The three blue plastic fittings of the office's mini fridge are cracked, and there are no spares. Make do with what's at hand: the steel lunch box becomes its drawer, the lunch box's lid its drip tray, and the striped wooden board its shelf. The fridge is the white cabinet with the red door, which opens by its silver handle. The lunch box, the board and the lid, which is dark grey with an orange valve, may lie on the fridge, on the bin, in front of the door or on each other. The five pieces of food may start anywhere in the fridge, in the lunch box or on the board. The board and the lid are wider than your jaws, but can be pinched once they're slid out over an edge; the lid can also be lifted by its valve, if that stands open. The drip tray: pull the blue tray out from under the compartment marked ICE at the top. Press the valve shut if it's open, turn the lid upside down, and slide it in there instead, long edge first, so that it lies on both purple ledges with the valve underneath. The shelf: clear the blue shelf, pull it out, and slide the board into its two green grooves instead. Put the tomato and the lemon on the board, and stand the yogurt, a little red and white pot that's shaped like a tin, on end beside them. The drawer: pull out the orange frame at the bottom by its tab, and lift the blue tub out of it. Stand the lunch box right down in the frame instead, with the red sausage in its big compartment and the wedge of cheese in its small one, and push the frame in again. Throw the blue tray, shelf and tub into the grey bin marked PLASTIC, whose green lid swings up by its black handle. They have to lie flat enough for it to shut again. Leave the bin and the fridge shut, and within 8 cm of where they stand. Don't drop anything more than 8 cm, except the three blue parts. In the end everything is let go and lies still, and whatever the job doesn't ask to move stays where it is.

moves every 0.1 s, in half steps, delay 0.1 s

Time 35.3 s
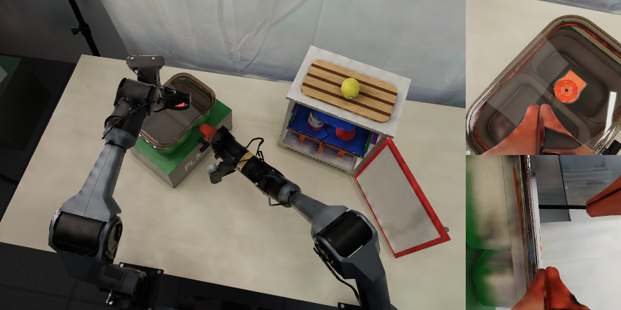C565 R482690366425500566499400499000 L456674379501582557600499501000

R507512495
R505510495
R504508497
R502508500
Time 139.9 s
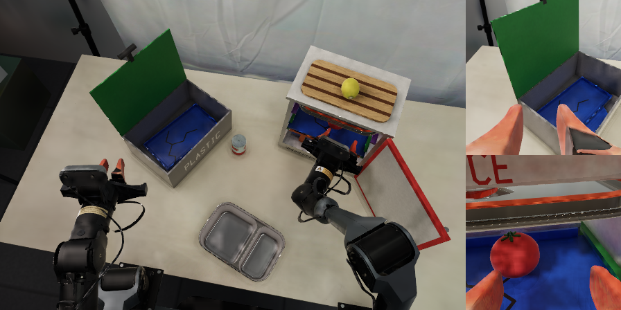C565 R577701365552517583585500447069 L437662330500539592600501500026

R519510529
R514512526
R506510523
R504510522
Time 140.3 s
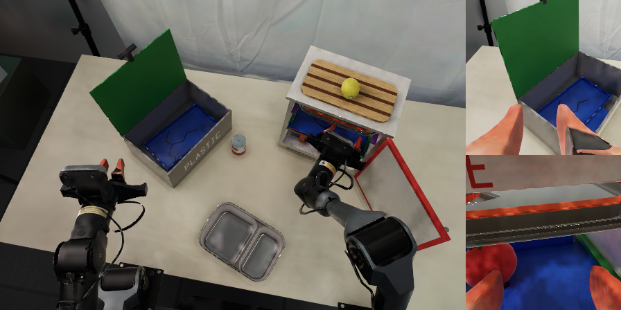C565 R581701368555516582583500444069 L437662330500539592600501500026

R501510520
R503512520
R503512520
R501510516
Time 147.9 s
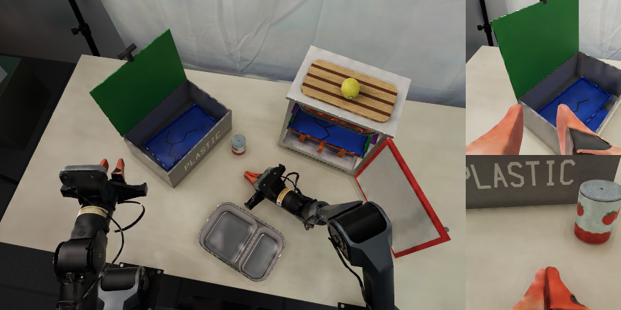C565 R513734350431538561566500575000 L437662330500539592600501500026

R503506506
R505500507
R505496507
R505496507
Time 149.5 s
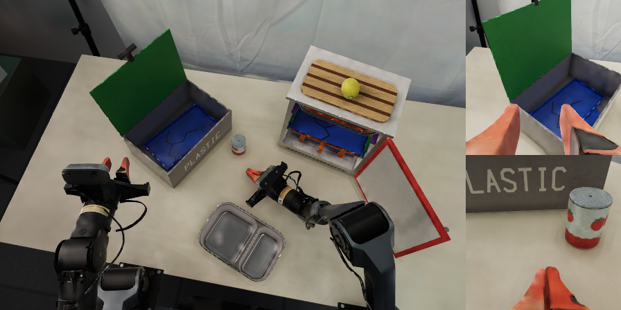C565 R516728353434536566570496571000 L441662331507538592600498493031

R539450502503516493500 L547498525503516483500
R546448495503518491500 L555498525503520483500
R554436493503522491500 L564500530503522481500
R540454495501516494500 L546504523502516486500
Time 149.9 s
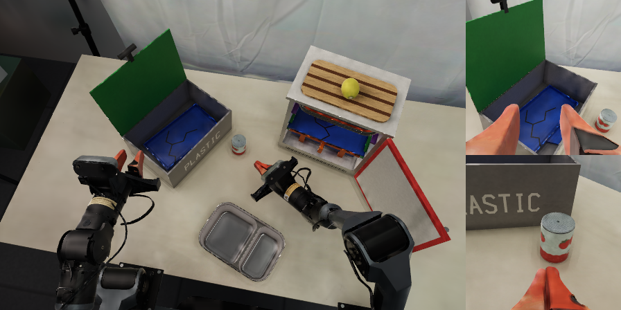C565 R522718354442535574576491564000 L450660335520534592598488483031

R541456489499516496500 L548504522501514484500
R548452482497516496500 L555504525501516482500
R557442476499520496500 L565504528500518478500
R560442470497522496500 L568510531497514472500
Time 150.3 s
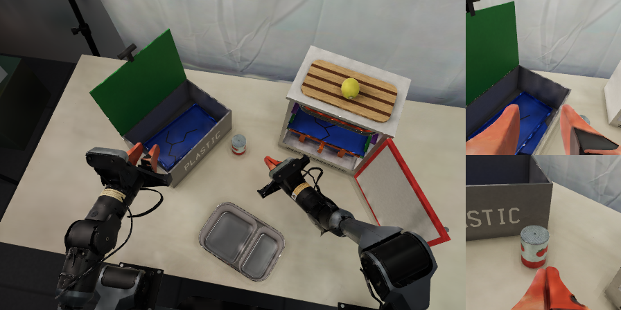C565 R529708352450535579581489557000 L458660339532530590594479474031

R561444464497522496500 L569516535495512470500
R559452462496520499500 L567520536493508471500
R557456454494518501500 L567532536489504469500
R559460450492518501500 L571540535487500470500
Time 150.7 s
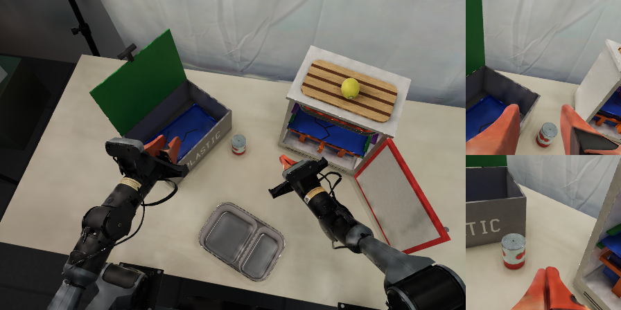C565 R538698347459534585587488547000 L470662344542526587588465468031

R556464448492516503500 L568546533485498470500
R556466446492516503500 L570548529485496472500
R556470446491516506500 L571548527484494474500
R556470446491516506500 L571548527484492476500
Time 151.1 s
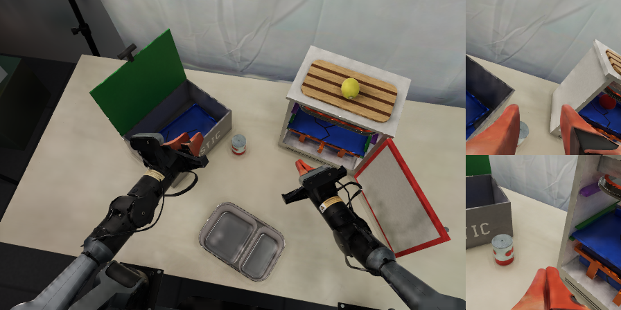C565 R547690339466535587592491539000 L482670350547527584580448472031

R557470450491514506500 L570544531486490478500
R557468452493514505500 L571536535490488477500
R556468456493514505500 L573530537492488475500
R556466458495514505500 L576522540495490472500
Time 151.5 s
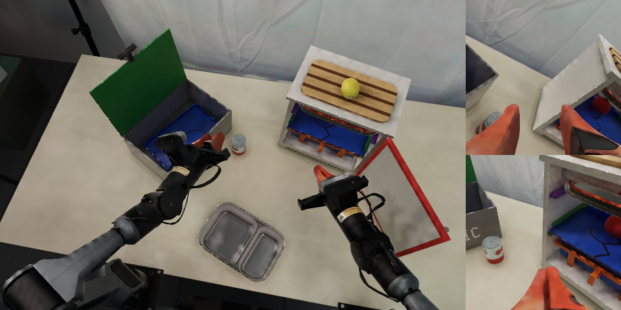C565 R556682333473535590595496531000 L494677355545528585575437481031

R555466463495514505500 L576516542497492470500
R553464467497514505500 L578512544499494472500
R552462469497514505500 L581510539499500472500
R552456473499514504500 L585512535499502472500
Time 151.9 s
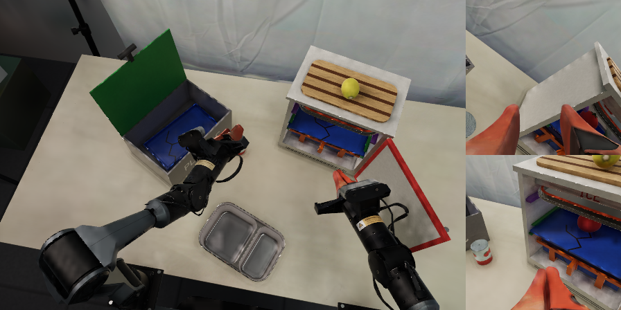C565 R565676327480535591597498522000 L506681362544524586565425487031

R550454473500514502500 L586512530501504469500
R550456471500512502500 L589516524501506469500
R547458468500512500500 L588518520501508469500
R543462465500512500500 L587520514499510470500
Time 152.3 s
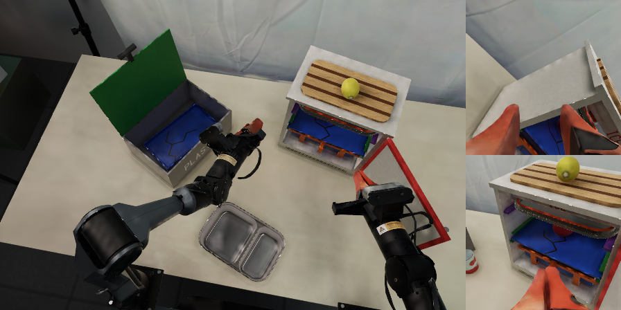C565 R574668324488534593599499513000 L519685367549517586551415488031

R542464461500514500500 L588524508497512470500
R542466461500516498500 L590528503497514468500
R540470461500516498500 L585528500497516470500
R542472461500518498500 L582530495497518470500
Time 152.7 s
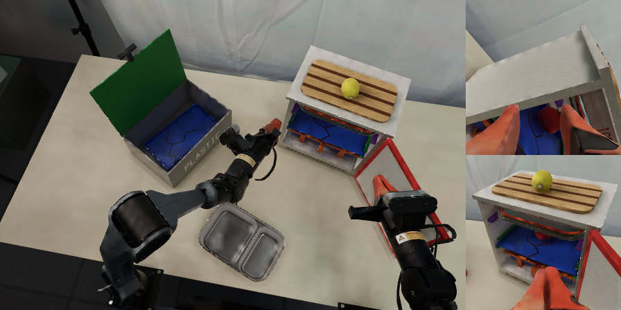C565 R581661318496532595600499504000 L532691370555511583535407489031

R544474458500518498500 L583534488495518470500
R540476461500516498500 L577532485495518472500
R536478458498516498500 L576536481493518473500
R528480459500516498500 L571534478492520475500
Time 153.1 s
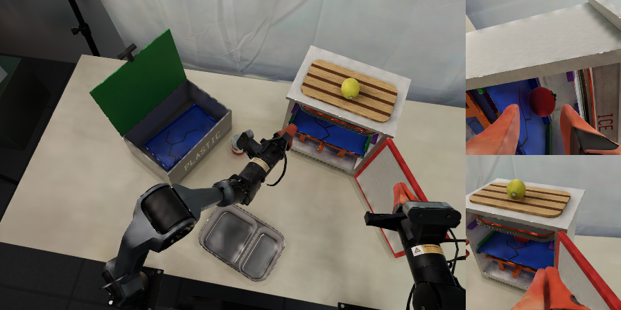C565 R588656312507530595600498494000 L544698369563506578519402491031

R524486462498514500500 L567532477492518477500
R520492472498512500500 L547520480495514483500
R515494479498508498500 L539516481498512486500
R511496482498506500500 L536516482498512488500
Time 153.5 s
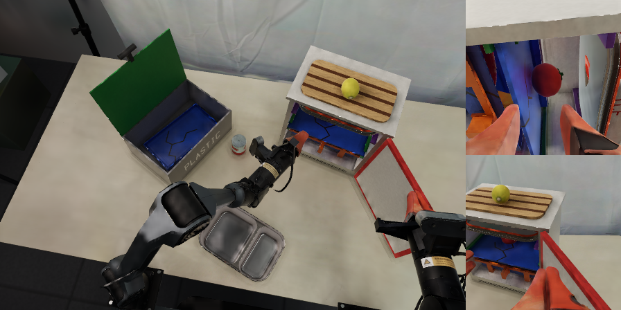C565 R591654307513530594599498487000 L551703367568502573508400496031

R511496482498506498500 L534516482498512488500
R510496484 L531514481496512490500
R504496487500504500500 L527510481499510492500
R502496488 L524508484499510492500
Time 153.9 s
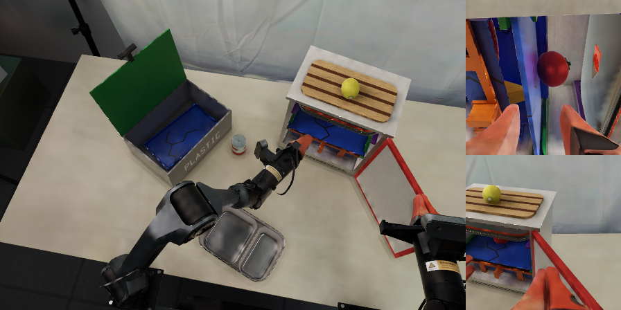C565 R593653305516530594599497484000 L555706365571501570503400498031

R502498488 L524508484499508492500
R504498489 L522508484499508494500
R502498489498502500500 L522508484499508494500
R499498492 L518504487501508496500
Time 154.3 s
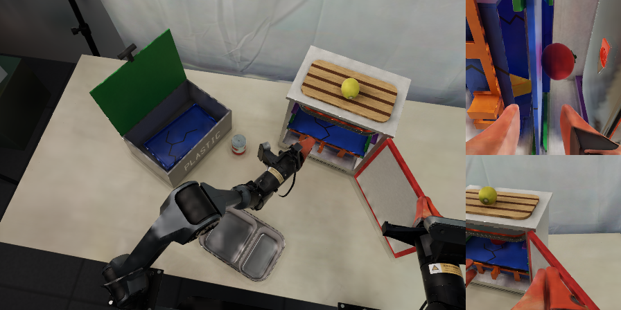C565 R594652304518530594598497482000 L557708364572500569500400500031

R497500492 L514500490502506498500
R497500494 L511498490
R497500494 L511496490
R497500494 L509496490
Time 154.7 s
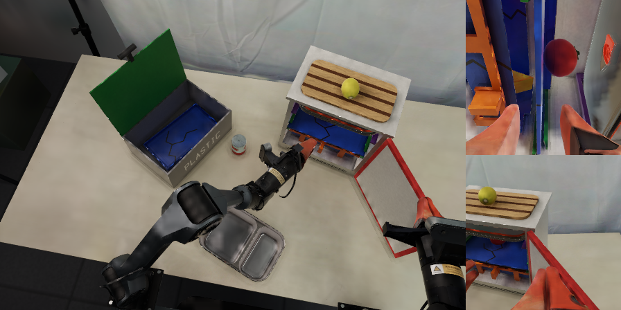C565 R594652304518530594598497482000 L558708364573499568499400501031

R497502494 L509498490
R497502496 L507498493
L505498495
L504500497
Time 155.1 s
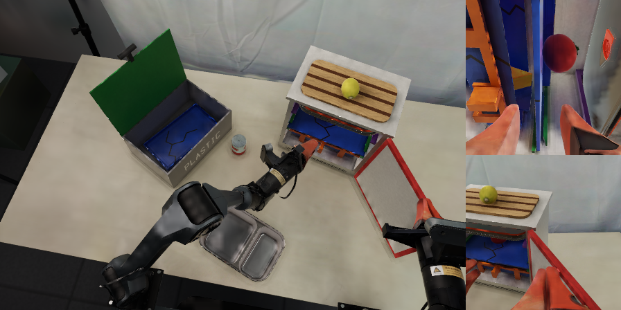C565 R594652303518530594598497482000 L559708363574499567499400500031

hold
hold
hold
hold
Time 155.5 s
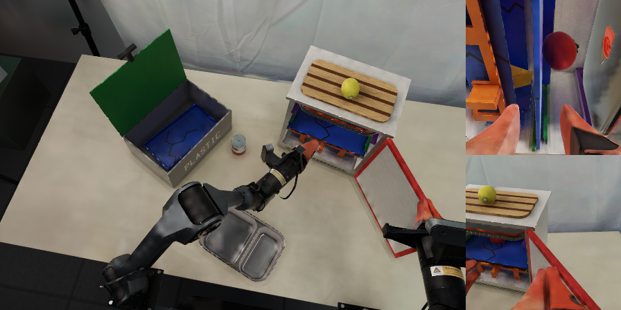C565 R594652303519531593598497481000 L559708363574499567499400500031

hold
hold
hold
L516500514
L531500525
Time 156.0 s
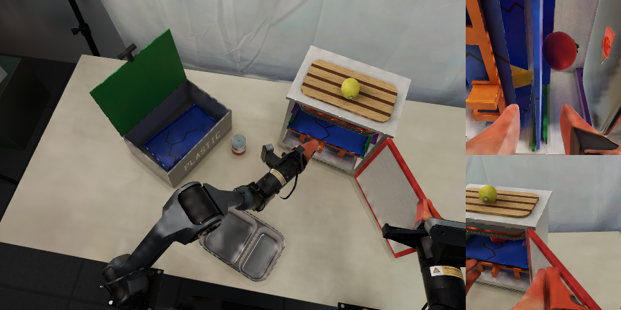C565 R594652303518531593598497482000 L560708363574498567498400499031

L537502530
L524508520
L519510517
L517510517501500504500
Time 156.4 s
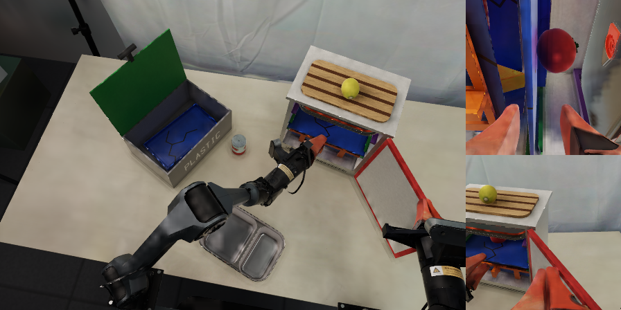C565 R594652303518531593598497482000 L566707367575497566496400499031

L517508519
L515508518
L511508516
L509508517
